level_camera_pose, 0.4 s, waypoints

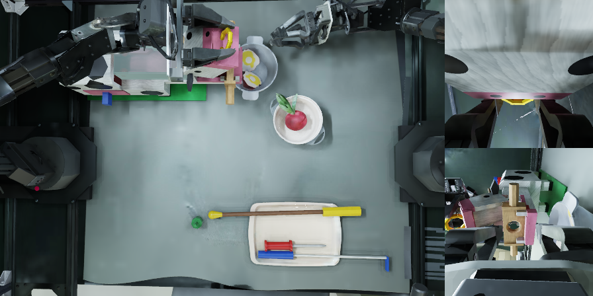R 76 730 264, -99 6 -16, 5 100 2, 42. L -18 589 215, 100 9 -1, 1 1 100, 39. Camera 859, -5 100 3, 100 5 0
R519683316401506484505600502042 L495647304600509499501501600039

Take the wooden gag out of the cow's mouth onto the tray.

R511680320401496490496600498042 L495647304600509499501501600033
